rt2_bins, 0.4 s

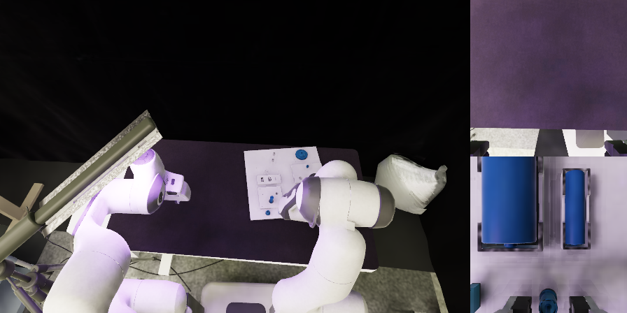R 413 -317 25, 0 -1 -100, 8 -100 1, 27. L 328 243 305, 0 1 -100, -5 -100 -1, 78. Camera -102 -42 1215, 56 3 -83, 2 -100 -3

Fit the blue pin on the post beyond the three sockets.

0 128 128 128 128 128 128 168 128 128 128 128 128 128 0
